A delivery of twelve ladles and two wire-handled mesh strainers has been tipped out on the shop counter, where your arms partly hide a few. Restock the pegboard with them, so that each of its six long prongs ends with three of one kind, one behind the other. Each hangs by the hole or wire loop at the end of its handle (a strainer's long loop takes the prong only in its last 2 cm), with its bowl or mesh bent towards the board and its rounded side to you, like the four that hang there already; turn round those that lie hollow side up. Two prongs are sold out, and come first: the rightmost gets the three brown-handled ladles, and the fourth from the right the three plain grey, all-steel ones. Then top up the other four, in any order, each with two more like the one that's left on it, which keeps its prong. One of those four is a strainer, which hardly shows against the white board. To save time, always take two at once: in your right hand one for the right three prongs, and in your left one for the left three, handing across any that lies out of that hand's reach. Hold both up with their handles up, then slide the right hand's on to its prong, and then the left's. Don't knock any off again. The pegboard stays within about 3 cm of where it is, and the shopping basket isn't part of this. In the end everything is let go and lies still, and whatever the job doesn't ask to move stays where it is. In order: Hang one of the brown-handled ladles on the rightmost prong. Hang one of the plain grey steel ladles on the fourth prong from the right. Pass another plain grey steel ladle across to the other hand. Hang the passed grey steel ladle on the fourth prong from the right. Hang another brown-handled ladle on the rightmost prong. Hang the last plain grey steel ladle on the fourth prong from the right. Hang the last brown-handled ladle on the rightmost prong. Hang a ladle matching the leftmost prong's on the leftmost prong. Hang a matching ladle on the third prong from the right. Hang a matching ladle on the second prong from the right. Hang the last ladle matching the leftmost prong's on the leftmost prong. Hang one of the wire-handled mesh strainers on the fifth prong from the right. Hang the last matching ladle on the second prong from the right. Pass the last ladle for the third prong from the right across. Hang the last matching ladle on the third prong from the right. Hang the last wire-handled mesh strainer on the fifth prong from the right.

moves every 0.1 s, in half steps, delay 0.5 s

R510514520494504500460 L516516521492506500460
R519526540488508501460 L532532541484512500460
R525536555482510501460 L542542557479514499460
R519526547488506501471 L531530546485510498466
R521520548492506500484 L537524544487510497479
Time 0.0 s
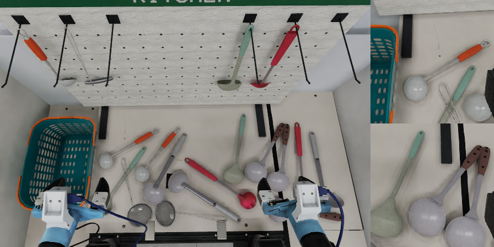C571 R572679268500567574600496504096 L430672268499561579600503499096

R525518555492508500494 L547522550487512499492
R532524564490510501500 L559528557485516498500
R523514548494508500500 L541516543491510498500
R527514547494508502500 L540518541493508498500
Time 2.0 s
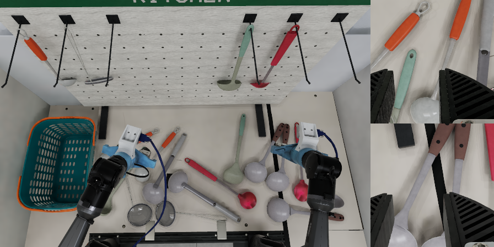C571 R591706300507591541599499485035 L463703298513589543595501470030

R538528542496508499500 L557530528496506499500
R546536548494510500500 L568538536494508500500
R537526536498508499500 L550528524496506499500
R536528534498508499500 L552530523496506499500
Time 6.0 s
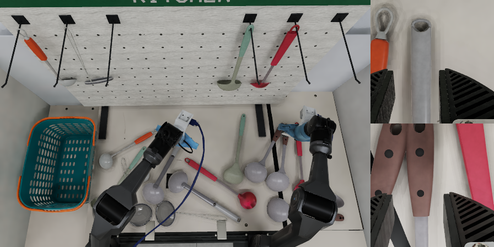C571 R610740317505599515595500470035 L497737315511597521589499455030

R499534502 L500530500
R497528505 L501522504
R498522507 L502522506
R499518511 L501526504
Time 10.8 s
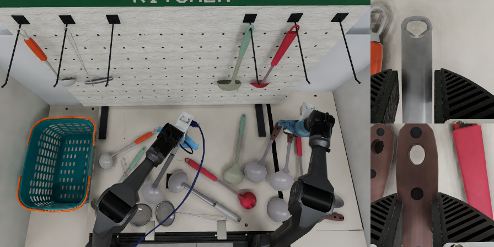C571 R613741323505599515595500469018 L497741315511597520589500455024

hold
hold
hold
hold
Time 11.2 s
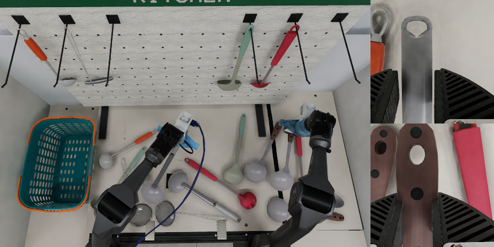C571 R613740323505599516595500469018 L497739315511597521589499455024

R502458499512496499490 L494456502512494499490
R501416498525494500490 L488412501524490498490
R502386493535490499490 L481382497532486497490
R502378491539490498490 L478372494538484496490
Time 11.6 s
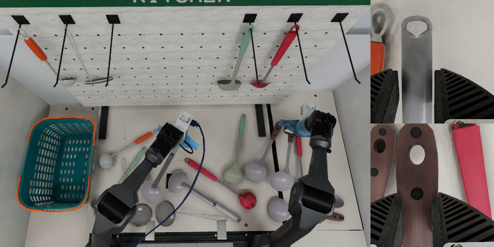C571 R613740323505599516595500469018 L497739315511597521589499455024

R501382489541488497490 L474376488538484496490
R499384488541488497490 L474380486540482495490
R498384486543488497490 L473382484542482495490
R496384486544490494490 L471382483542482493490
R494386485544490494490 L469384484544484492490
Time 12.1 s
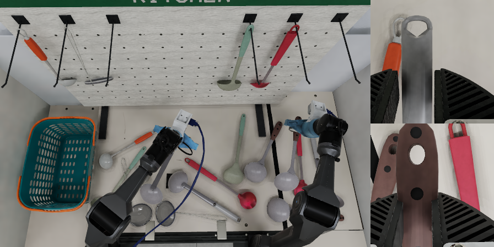C571 R613726322504596529596504473018 L495725315511593534591504458024

R494386485544490494490 L467386484544486492490
R491388484544492492490 L467390484545486492490
R491388482544492492490 L465390485545488490490
R489388482545494492490 L465390485545488490490
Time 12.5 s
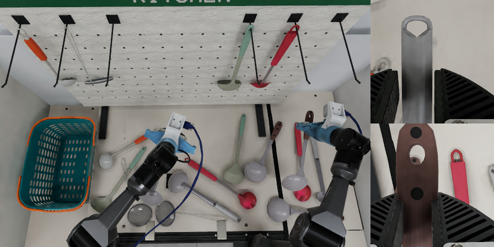C571 R613705318503586550598508481018 L491703311509583555594511469024

R489388482545494492490 L465390487544490488490
R487388483545496492490 L465392487546490488490
R487388483546496494490 L463394485547490489490
R487390483546496494490 L465394485547492489490
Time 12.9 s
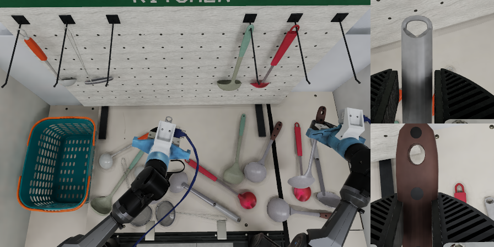C571 R611685314501572570599509489018 L485683307506567574597514480024

R487390481546498494490 L465392485547492489490
R486390479545498492490 L465394485547492489490
R486390479546498494490 L466396482547492489490
R486392477546498494490 L468400480545492490490
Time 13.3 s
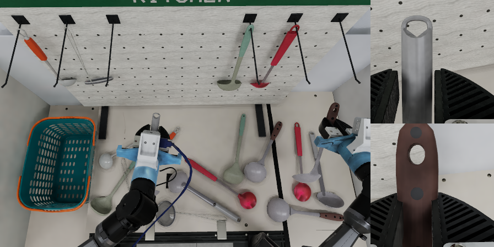C571 R609666310501553585600506495018 L478665304504546589599511490024

R487394476546498494490 L467400478545492490490
R493408489534500497490 L476412488535492493490
R500422500523500500490 L485424498526494497490
R508434512513502503490 L496434509515498500490
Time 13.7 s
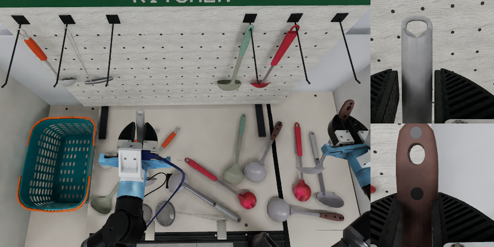C571 R605648306499530595600502500018 L471647301501522597600506498024

R514440521507504504490 L503438518509500502490
R518466520504504507490 L511460518505500505490
R521488517502504508490 L517484516502502506490
R520500513502504506490 L520500511502502506490
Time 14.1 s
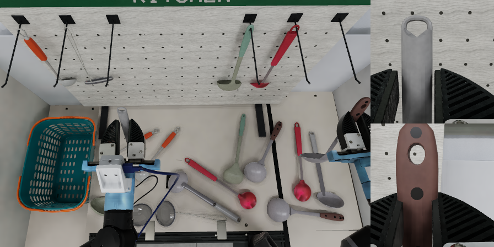C571 R601631302497509600600497503018 L465631298497500600600500503024

R520502513502504506490 L520502511
R520502511502504506490 L519502509
R520500511501504504490 L517500510
R517500508 L515500508
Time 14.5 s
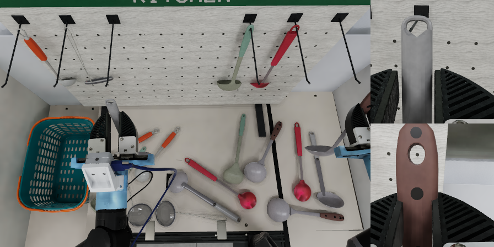C571 R600622303497505600600496503018 L463622298495496600600498505024

R510500506 L507498504
hold
hold
hold
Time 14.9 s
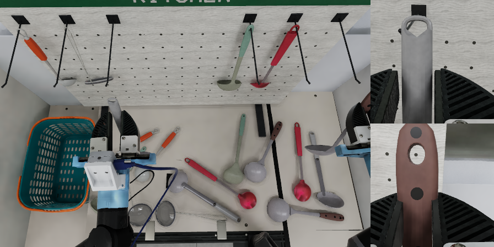C571 R601622304498505600600497503018 L464622299496496600600499504024

hold
hold
R491502505 L491502506
R482502509501500502490 L481504513
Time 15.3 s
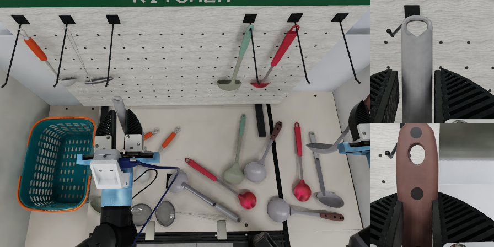C571 R603623304499505600600498501018 L466623300497495600600500503024

R485502506 L484506510
R485504504 L486508508
R482504503 L486508508498504499490
R482502503 L486508508
R485502500 L486508504
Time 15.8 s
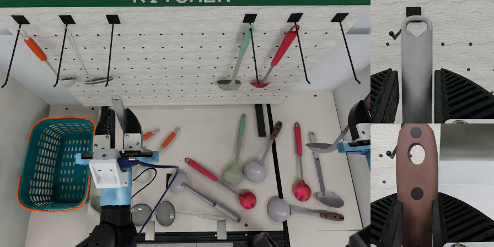C571 R602623305499505600600498502018 L464622301496494600600500504024

R487500497 L488506503
R485502500502502501490 L488506503
R484502500 L487506506
R485502500 L485508506
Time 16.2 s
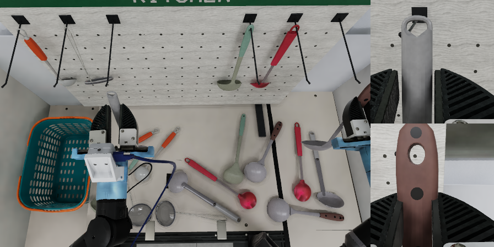C571 R600623307498505600600499502018 L462623303496494600600500504024

R489500497 L490506501
R493500496 L495504497
R496500493 L498502494
R496500493 L499502496
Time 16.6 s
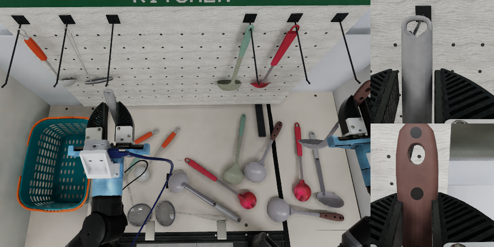C571 R598624308499505600600499501018 L460623305497495600600500503024

R496500493 L499504496
R496498493 L499504496
R497498495 L499502496
hold
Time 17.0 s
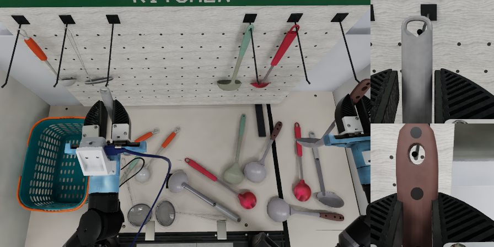C571 R597624309499504600600499501018 L458624306496495600600501504024

hold
hold
hold
R501502504
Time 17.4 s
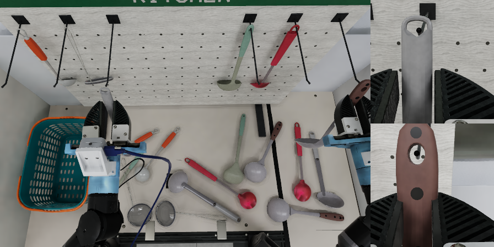C571 R596624308499504600600499501018 L458624306497495600600500503024

R502502506499498502490
R503504510
R501504512
R500506515498496501490
R500506516
R502504516498496501490
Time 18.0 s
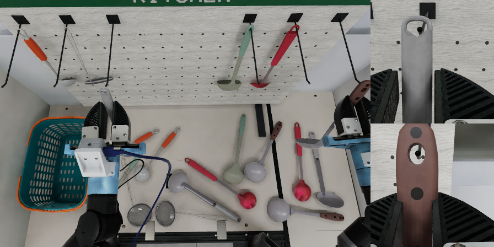C571 R596624308499504600600499501018 L458624305497495600600500503024

R502502516
R500502516498496501490
R498504517
R499504519499494502490
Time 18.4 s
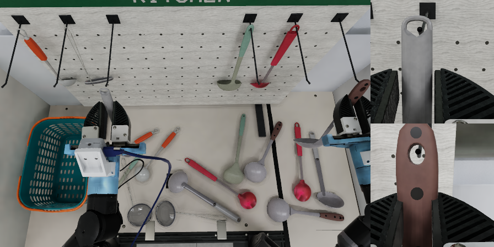C571 R596624309499505600600500501018 L458624305497495600600500503024

R499506521497494503490
R499506521496494501490
R495506520497494503490
R495506520498494501490
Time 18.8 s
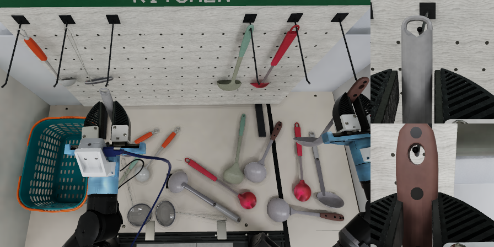C571 R596625311497505600600501503018 L458624305497495600600500503024

R496506522498494501490
R497504519498494501490
R497502519
R497500519498494501490
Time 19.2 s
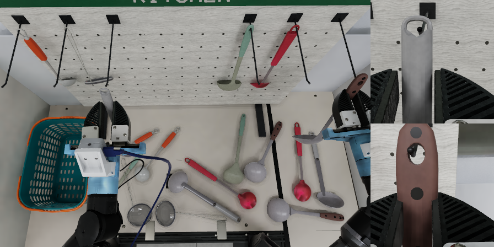C571 R597626313496506600600501504018 L458624305497495600600500503024

R496500518
R497500513
R496504507
R497502505
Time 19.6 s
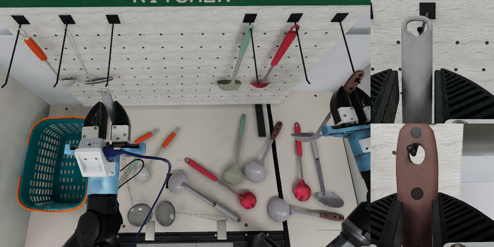C571 R596627316494507600600502506018 L458624305497495600600500503024

R497502505
R497502505
R497504505
R497504503
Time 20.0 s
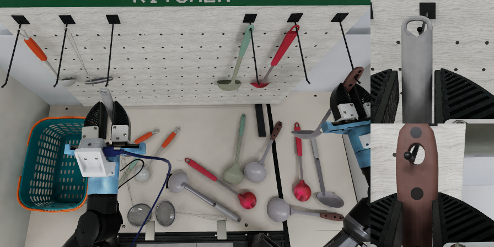C571 R596627318493507599600502507018 L458624305497495600600500503024

hold
hold
hold
hold
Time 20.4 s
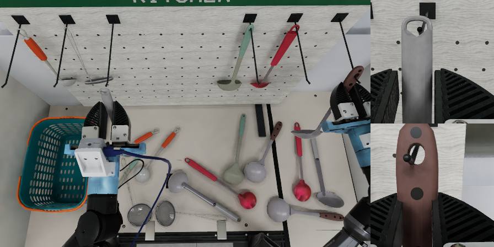C571 R596626318492507599600502508018 L458624305497495600600500503024

R500498523510502499490 L501502504
R500496548520506499490 L502504506499500502490
R505496565529510499490 L502504508
R507498571531510498490 L503506512497498503490
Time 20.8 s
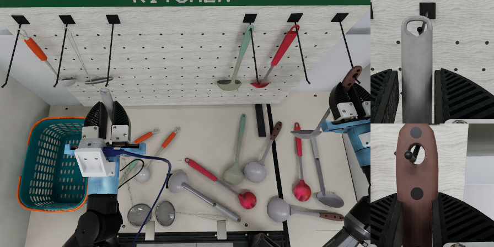C571 R596627318491508599600502508018 L458624305497495600600500503024

R506498569532510497490 L504506514
R506496567532510497490 L504506515498496501490
R505496542522508498490 L502504516
R505498519510506499490 L500500515500496500490
R502498501504504501526 L498500515500494500490
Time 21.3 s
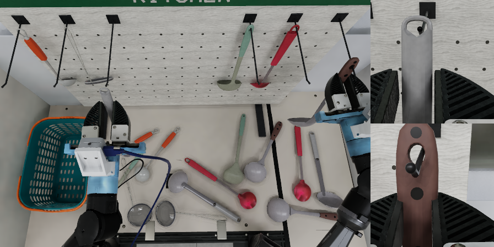C571 R595627326493498600600501507018 L458624306497496600600500503024

R501498498502502499526 L498500517500494500490
R503502479500502500521 L497504521499494502490
R502506460499502498505 L498508523497494503490
R499506451 L500508523498494501490
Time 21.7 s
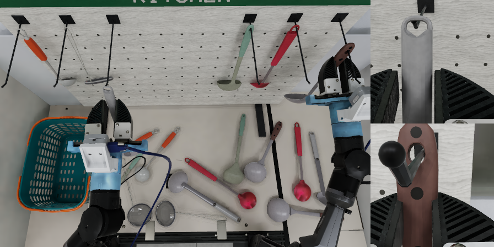C571 R595626336497482598600499503018 L458626307497497600600502503024

R502504452 L501504520498494501490
R497504459 L500500516
R497506474 L497498513
R496508478 L495496512
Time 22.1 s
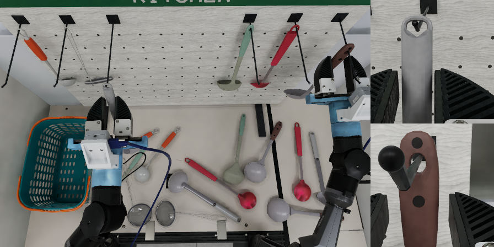C571 R595626335498481598600500502043 L458626309495497600600503505024

R497508480 L497496511
R496508478 L499498511499496498490
R496506478 L501498510
R496506478 L501498510
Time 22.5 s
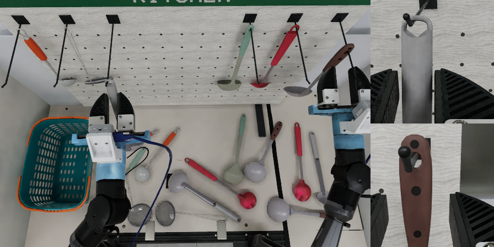C571 R596626328500480598600499500043 L459628312493499600600504507024

R496506478 L499498511
R496506485 L498498509
R495506491 L500498506
R495506495 L502498506
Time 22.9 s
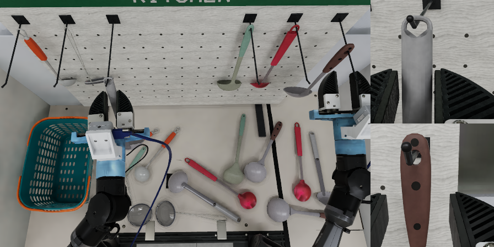C571 R596626325500481598600499500043 L458628313492499600600504508024

R495506495 L501498504
R495506495 L499498504
R497504497
hold
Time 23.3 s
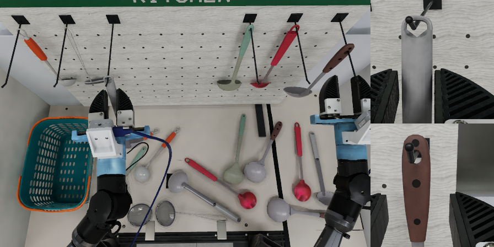C571 R596626323500480598600498500043 L458628314491499600600504509024

hold
hold
hold
R512528505489500499500 L502498514504500501490
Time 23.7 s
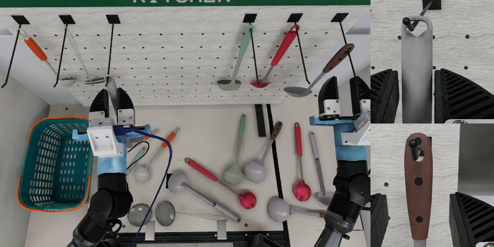C571 R596626322499481598600498500043 L458628315491499600600503509024

R525556510479502497500 L501498529508502500490
R535578513470502496500 L502498539512506499490
R540590516465502495500 L503498543514508498490
R543598520466502497500 L506502544513508501490
R543594520466502497500 L508504544511508501490
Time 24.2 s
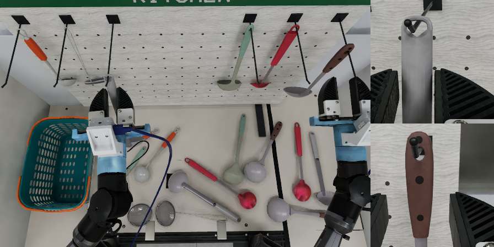C571 R596627322499481598600499501043 L458627315491499600599503510024

R542594516466502497500 L508506545511508501490
R543594513464502497500 L506504546512508499490
R540584512467502494500 L503506543512506499490
R542580509467502494500 L503506526506504500490
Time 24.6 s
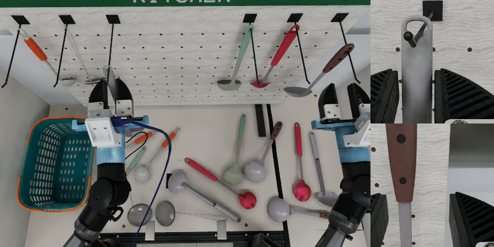C571 R601637323499495600600497501043 L457626321492493599600501508024

R543580507467502494500 L503506512
R541576507470502496500 L501504502
R543578505468502496500 L499502498500500500516
R545580505465502495500 L499502498500500500516
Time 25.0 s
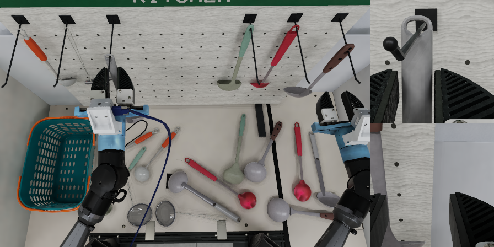C571 R606652324499514599600496501043 L457626329496486599600501504024

R542574503470502496500 L499504498500500500513
R544576501468502496500 L498506486
R546578500467502494500 L499508471
R541572499470502496500 L499508467
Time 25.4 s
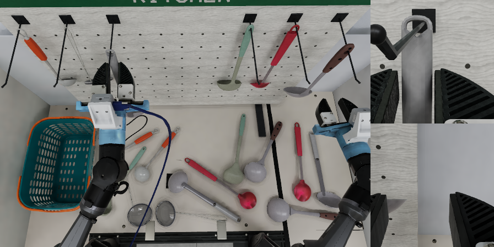C571 R612665325500532595600495502043 L457627332497484599600501503024

R543576499469504494500 L500506463
R545578498467504494500 L497506459
R541572499469502494500 L496508462
R539574498467502494500 L496510462
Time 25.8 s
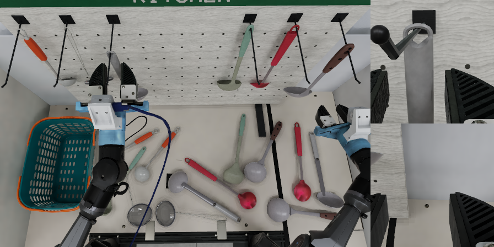C571 R618678324500549587600494503043 L457627331498483599600501503038

R539578498467502494500 L496510462
R537572498470502496500 L496510464
R534574497470502496500 L496508476
R536578496467502494500 L495508489
